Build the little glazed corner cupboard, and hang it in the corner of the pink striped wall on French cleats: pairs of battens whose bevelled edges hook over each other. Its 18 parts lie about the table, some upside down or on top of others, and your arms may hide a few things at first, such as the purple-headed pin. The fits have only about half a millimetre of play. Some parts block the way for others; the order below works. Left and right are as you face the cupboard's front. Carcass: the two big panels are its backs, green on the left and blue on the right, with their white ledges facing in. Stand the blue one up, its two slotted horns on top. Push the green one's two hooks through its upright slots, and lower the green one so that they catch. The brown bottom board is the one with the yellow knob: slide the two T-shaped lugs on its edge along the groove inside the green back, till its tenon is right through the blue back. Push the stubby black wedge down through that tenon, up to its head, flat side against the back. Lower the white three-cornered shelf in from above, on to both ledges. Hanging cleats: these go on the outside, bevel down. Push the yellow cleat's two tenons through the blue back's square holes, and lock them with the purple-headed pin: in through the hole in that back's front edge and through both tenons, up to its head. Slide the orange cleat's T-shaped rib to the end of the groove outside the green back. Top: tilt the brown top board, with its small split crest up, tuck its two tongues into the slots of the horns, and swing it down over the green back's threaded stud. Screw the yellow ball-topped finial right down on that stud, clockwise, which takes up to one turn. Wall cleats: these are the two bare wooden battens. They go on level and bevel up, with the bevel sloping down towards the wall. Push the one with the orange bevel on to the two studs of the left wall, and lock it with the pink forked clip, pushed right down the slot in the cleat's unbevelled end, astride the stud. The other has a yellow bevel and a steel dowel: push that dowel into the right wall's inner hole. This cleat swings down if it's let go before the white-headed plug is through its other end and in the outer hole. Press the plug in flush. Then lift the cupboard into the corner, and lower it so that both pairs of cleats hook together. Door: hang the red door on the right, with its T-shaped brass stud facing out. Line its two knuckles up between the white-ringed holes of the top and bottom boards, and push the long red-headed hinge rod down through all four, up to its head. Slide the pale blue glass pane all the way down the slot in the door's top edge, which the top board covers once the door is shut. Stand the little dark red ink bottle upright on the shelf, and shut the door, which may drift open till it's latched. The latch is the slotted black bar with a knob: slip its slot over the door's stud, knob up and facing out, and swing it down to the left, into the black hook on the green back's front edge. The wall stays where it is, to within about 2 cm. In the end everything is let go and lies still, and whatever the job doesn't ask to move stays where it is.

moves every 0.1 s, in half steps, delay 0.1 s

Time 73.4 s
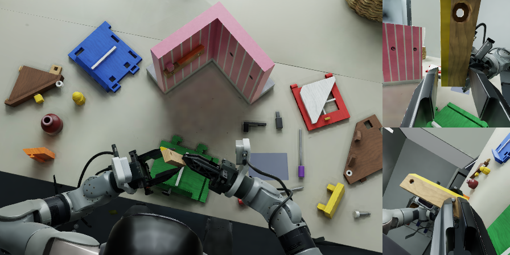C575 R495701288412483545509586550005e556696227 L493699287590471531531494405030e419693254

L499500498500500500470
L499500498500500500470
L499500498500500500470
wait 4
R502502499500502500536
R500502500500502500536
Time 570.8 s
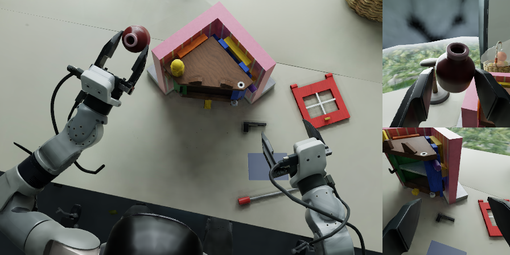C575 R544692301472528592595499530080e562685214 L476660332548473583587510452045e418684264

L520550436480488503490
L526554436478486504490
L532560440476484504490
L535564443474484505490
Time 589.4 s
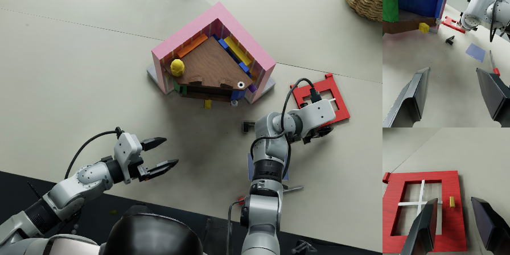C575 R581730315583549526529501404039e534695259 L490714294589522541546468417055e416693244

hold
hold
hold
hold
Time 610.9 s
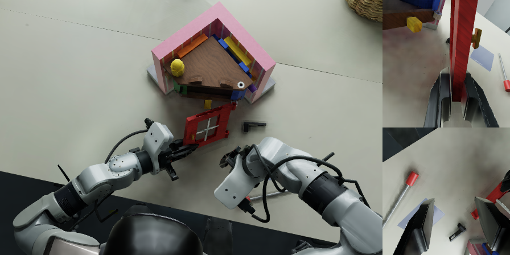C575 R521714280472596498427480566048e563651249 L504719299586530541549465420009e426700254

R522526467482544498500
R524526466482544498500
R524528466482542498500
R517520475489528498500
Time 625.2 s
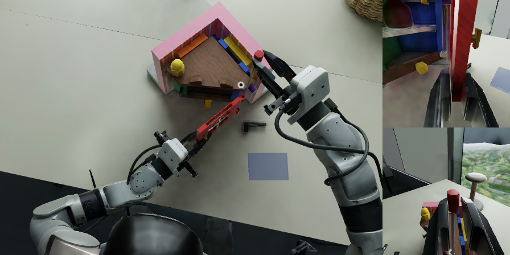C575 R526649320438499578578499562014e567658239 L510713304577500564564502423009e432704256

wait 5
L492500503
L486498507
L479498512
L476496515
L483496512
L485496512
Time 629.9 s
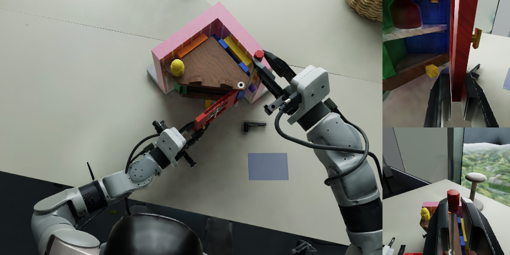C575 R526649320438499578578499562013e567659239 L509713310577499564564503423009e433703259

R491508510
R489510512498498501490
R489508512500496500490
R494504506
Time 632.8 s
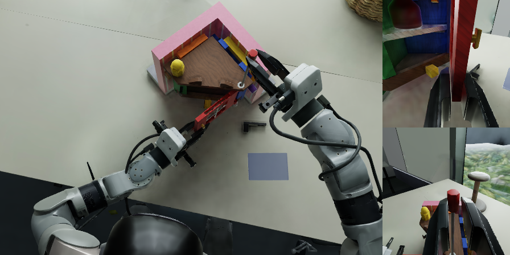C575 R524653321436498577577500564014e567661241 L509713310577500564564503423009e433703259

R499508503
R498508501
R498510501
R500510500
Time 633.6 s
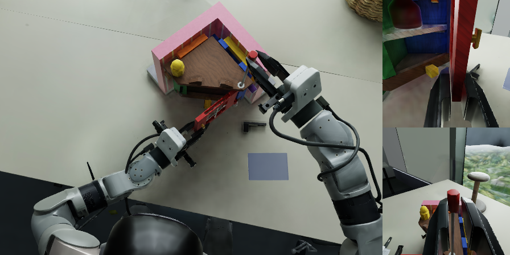C575 R524654322436497577577499564014e567661241 L509713310577500564564503423009e433703259

R498506501
R500506500
R500506500
R500504500
R501504502
R501504502
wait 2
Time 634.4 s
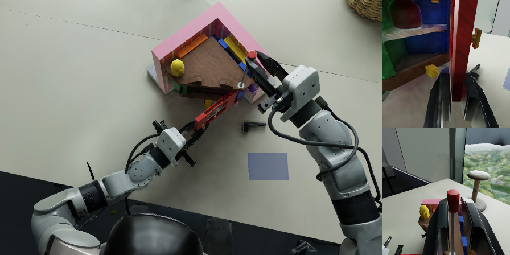C575 R524655322436499577577500564014e567662241 L509713310577500564564503423009e433703259

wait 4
R500502500
R500508500
R500512500
R500512500
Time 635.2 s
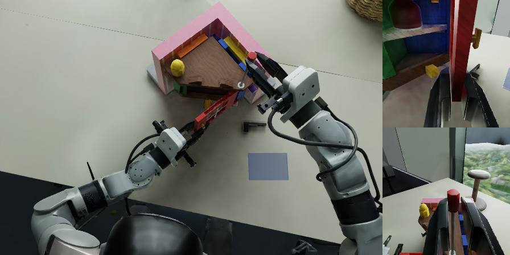C575 R524656322436499577577500564014e567662241 L509713310577500564564503423009e433703259

R500512500
R500512500
R498512501
R498510501
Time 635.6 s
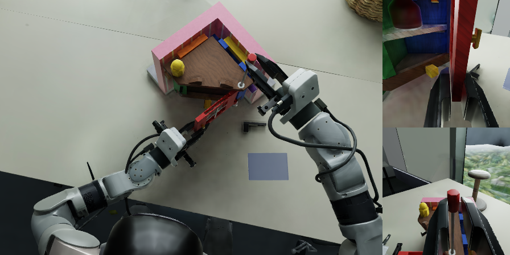C575 R524657322436497577577499564014e567663241 L509713310577500564564503423009e433703259

R499510503
R499510503
R501510502
R498510501
R500510500
R500508500
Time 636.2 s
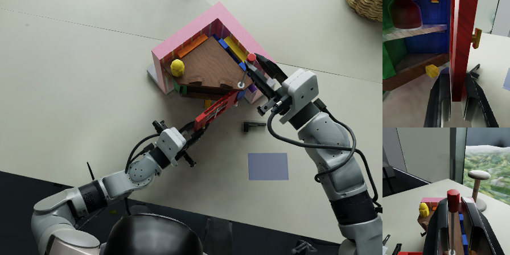C575 R524657322436497577577499564014e567663241 L509713310577500564564503423009e433703259

R500508500
R500508500
R500508500
R500506500
R500506500
R500504500
R500504500
R500504500
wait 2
R500494500
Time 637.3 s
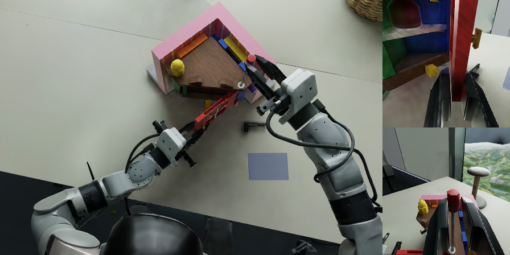C575 R524660322437500578578500563014e567663241 L509713310577500563563503423009e433703259

R499480498506500500490
R499480498
R500482500
R500482500
R500484500
R500488500
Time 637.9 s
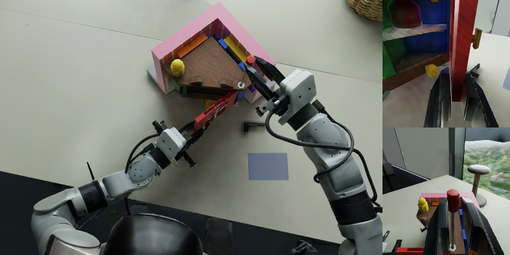C575 R524659322437501577577500563014e567663241 L509713310577500564564503423009e433703259

R501492502
R500494500
R500494500
R500494500
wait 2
R500510500
R500524500
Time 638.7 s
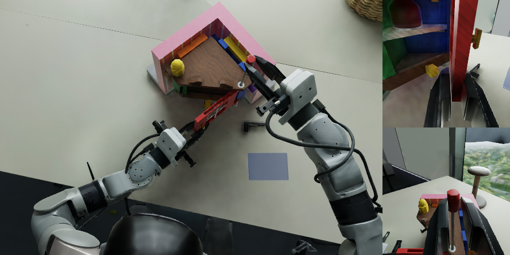C575 R524659322436500577577499564014e567663241 L509713310577500564564503423009e433703259

R500534500
R501546502
R501552502
R501554502495500498490
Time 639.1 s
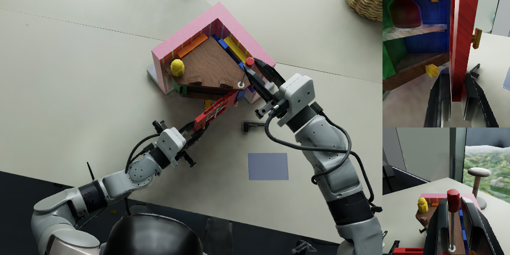C575 R524662322436497577577498564014e567665240 L509713310577500564564503423009e433703259

R500554500493500498490
R500554500493500498490
R500552500493500498490
R503548501495500498490
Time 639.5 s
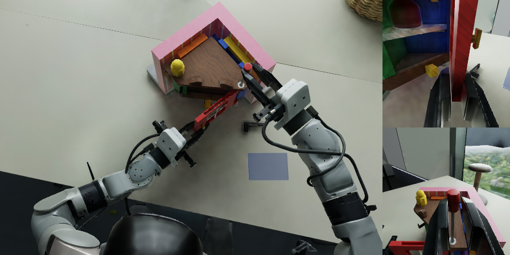C575 R524668322436497577577498564014e567668240 L509713310577500564564503423009e433703259

R502544499
R502534499493502498490
R502532499493502498490
R502534499493502498490
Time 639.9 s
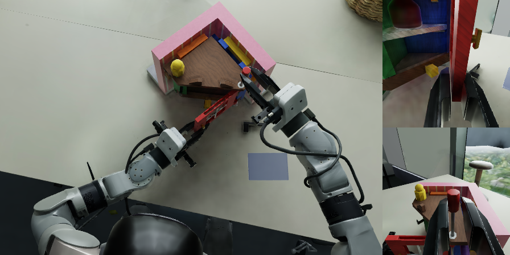C575 R524671322436497577577498564014e566671240 L509713310577500564564503423009e433703259

R502538499494502500490
R503538501494502500490
R502534499493500498490
R502526499493500498490
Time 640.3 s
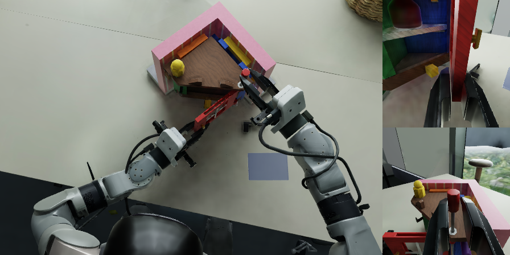C575 R524674322436496577577498564014e566672240 L509713310577500564564503423009e433703259

R502524499493500498490
R502522499493502498490
R502522499493502498490
R502522499493502498490
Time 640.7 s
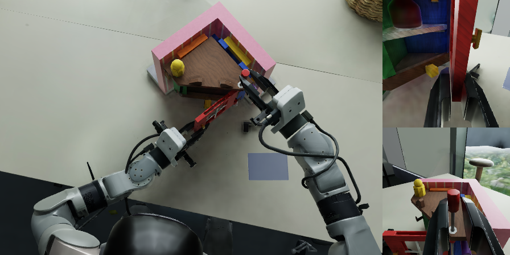C575 R524675322436497577577498564014e566672241 L509713310577500564564503423009e433703259

R502518499493500498490
R502514499
R502510499
R499510498
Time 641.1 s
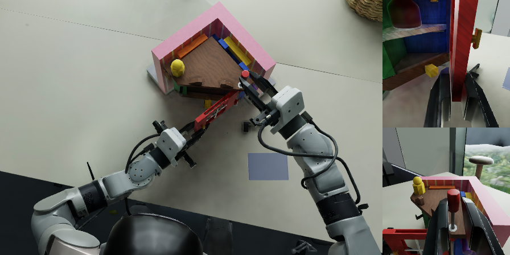C575 R524676322436498577577498564014e566672241 L509713310577500563563503423009e433703259

R499508498
R500508500
R502508499
R502506499
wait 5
R500506500
R500510500
R500514500
R498518501
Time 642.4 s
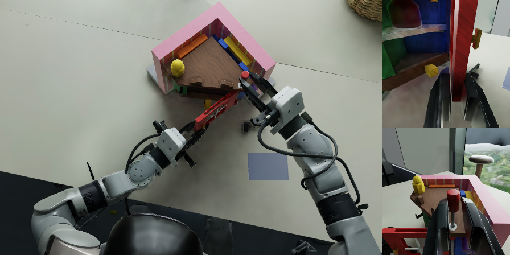C575 R524676322436498577577499564014e566672240 L509713310577500563563503423009e433703259

R498522501
R498514501
R498510501
R498512501
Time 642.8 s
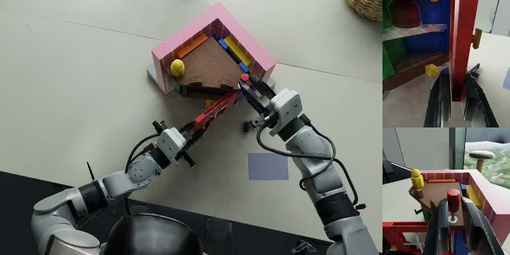C575 R524680322436500577577499564014e566674240 L509713310577500564563503423009e433703259

R496512501
R496510499
R496508499
R496506499
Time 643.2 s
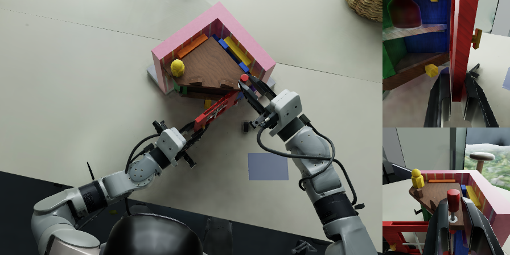C575 R524680322436498577577499564014e565675241 L509713310577500564563503423009e433703259

R496508499
R496508499
R496504499
R498492501
R500492500
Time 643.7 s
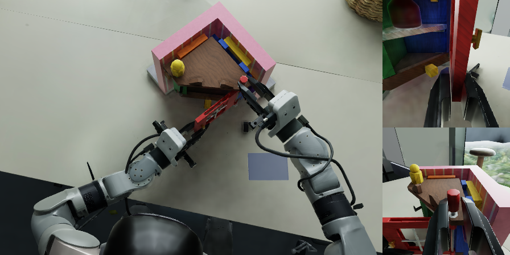C575 R524682322436500577577499564014e565675241 L509713310577500563563503423009e433703259

R500492500
R500492500
R500492500
R501494502
R501500502
R501506502
R500510500500500500490
R500514500
R498518501
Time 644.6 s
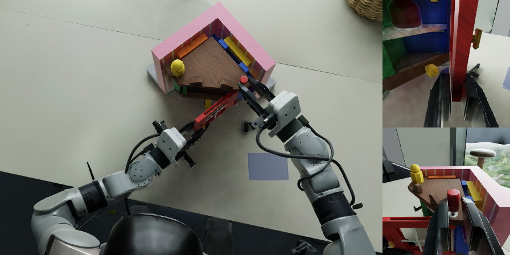C575 R524683322436499577577499564014e565676241 L509713310577500564563503423009e433703259

R498516501
R497514499
R500506500
R500506500
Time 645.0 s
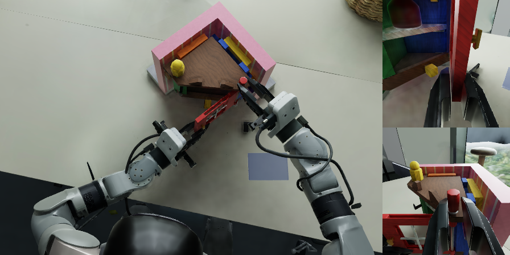C575 R524684322436500577577499564014e565676241 L509713310577500563563503423009e433703259

R500506500
R500506500
R500506500
R497504499
R497504499
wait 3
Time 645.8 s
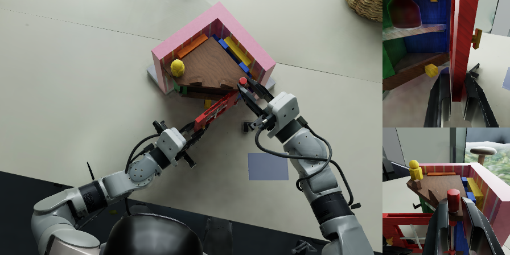C575 R524685322436500577577499564014e565676241 L509713310577500563563503423009e433703259

R500500500498500501535
R500500500498500501535
R500496500500500500528
R501496502502500499509
R500496500
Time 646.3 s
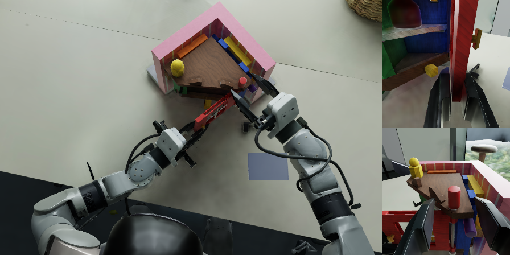C575 R524686322436502577577500564047e565676241 L509713310577500563563503423009e433703259

R498486501
R496486501
R496488501
R496490501
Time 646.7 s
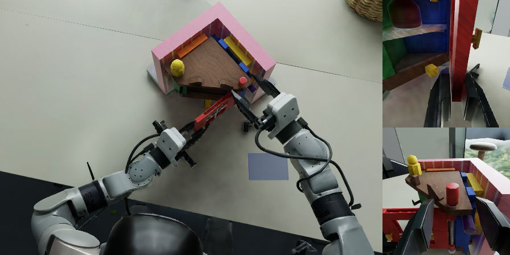C575 R524686322436502577577500564048e565676241 L509713310577500563563503423009e433703259

R498492501
R509494488
R518498479
R522498473
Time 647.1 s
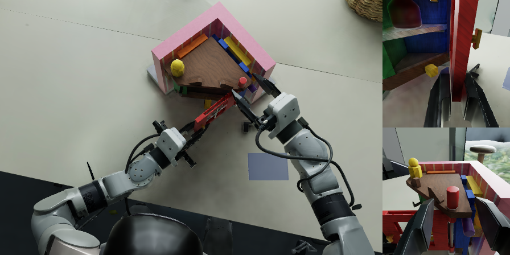C575 R525685321436501577577499564048e565676240 L509713310577500563563503423009e433703259

R513498483
R512498485
R512502487
R516502486
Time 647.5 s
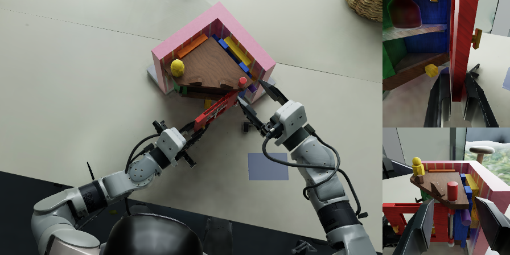C575 R528685318436501577577498564048e566674237 L509713310577500563563503423009e433703259

R512500487
R512502487
R512502485
R511502490
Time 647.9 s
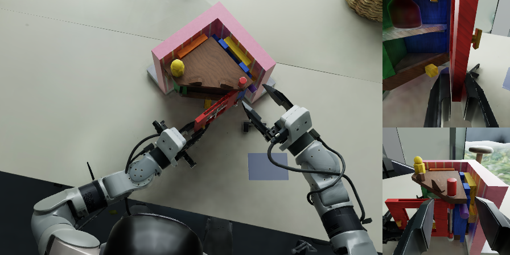C575 R530685315436501577577498564048e567673235 L509713310577500563563503423009e433703259

R508502493
R506504498
R506504498
R504504499
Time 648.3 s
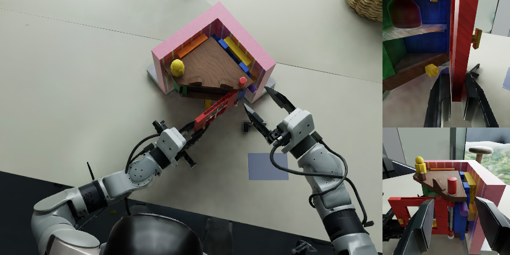C575 R530685315436500577577498564048e567673234 L509713310577500563563503423009e433703259

R504504499
R504504499
R504504501
R503504501
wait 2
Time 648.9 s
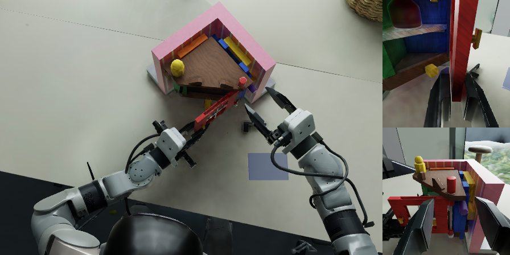C575 R530685315436501577577499564048e567673233 L509713310577500563563503423009e433703259

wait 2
L500500500500500500536
L500500500500500500536
L502500499500500500528
L502502499500500500508
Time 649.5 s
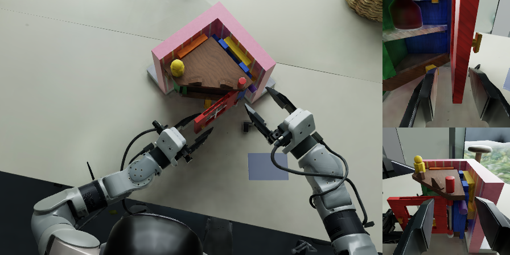C575 R530685315436501577577499564048e567673233 L509713310577499564564503423043e433703259

hold
hold
hold
hold
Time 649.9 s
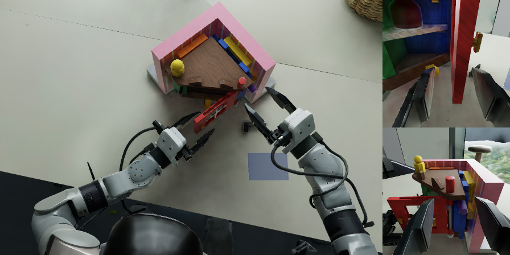C575 R530685315436501577577499564048e567673234 L509713310577499564564503423043e433703259

hold
L488500489
L478502480
L474500475
L483496483
L486496486
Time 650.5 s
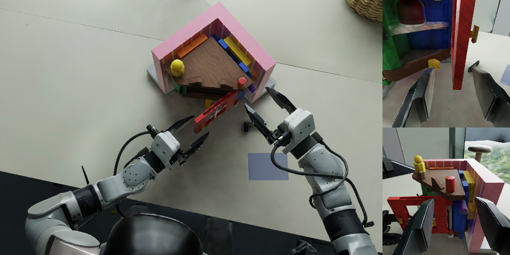C575 R530685315436501577577499564048e567673234 L506713308577500564564502423043e430702257

L486498486
L486500486
L486500486
L486500486
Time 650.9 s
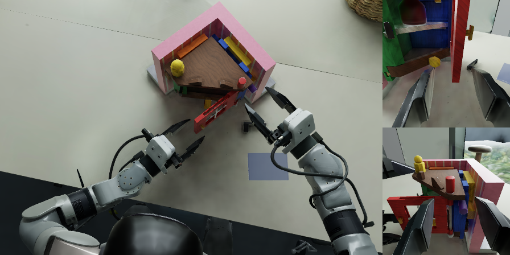C575 R530685315436501577577499564048e567673234 L504713306577500564564502423043e428702255

L485500486
L490498489
L494498494
L499500496
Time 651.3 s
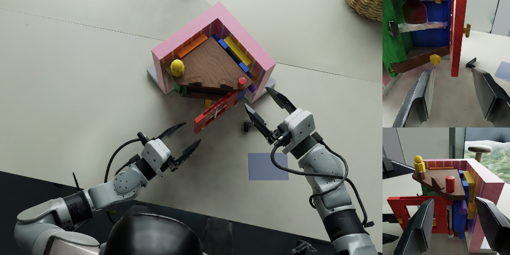C575 R530685315436501577577499564048e567673234 L502713304577499564564502423043e426701254

hold
hold
hold
hold
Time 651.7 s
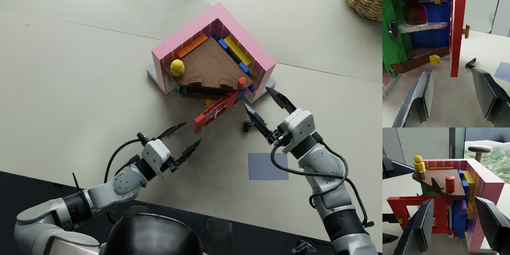C575 R530685315436501577577499564048e567673234 L502713304577499564564502423043e426701254

hold
hold
hold
R504510492496496489524 L479480488506500498500
R508522487489490476524 L458460479513500495500
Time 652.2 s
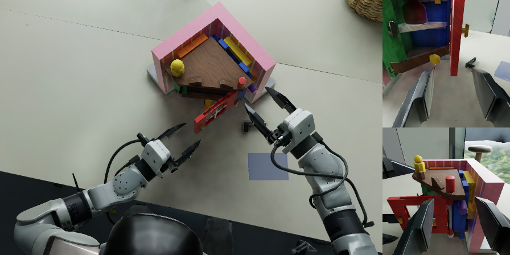C575 R531685315436501577577499564053e567673233 L501713303577499564564502423043e425700253

R508522487488490477514 L461458480515500495500
R508524487488490477500 L473440488518500491500
R507526485487490475500 L473428495519500493500
R508524487489490476500 L473434495517500494500
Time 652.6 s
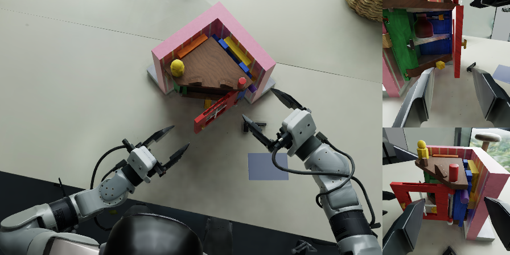C575 R532689312433514572572494569071e568669233 L495706301577492564564507424043e420696251

R510524486488490477500 L482428504516498492500
R509526484487490475500 L493422515516498492500
R512526485487490475500 L494422519515498495500
R511526483487490475500 L492424520513496493500
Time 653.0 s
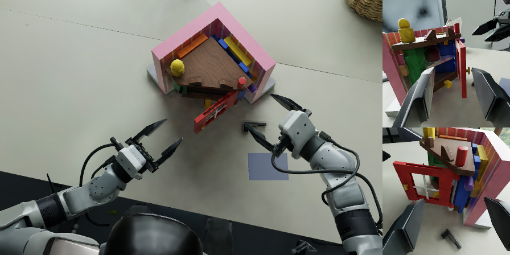C575 R533693309431531565565487575071e568666233 L492691301576481562564515425043e416690252

R511526483487488475500 L488422521510494492500
R512526485487490475500 L488424521510494492500
R513530483486488471500 L492452513505496496500
R516534479484488466500 L494480508
